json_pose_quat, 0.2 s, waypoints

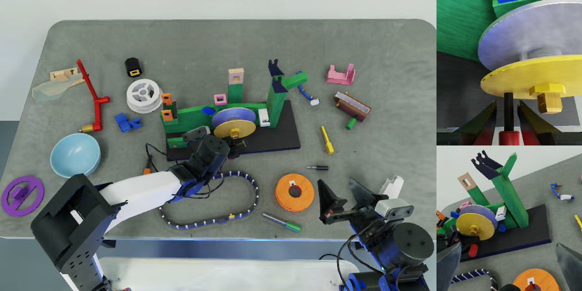R 218 -234 200, 90 37 -24, 22 -85 -48, 88. L 376 -5 67, 72 -35 -60, 7 -82 57, 21. Camera -2 7 851, 43 2 -90, 2 -100 -1
{"right": {"position": [0.218, -0.234, 0.200], "rotation": [0.269, -0.785, 0.049, -0.556], "gripper": 0.088}, "left": {"position": [0.376, -0.005, 0.067], "rotation": [0.263, 0.881, 0.150, 0.363], "gripper": 0.021}}

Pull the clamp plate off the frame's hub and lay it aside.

{"left": {"position": [0.377, -0.006, 0.066], "rotation": [0.263, 0.881, 0.149, 0.363], "gripper": 0.000}}
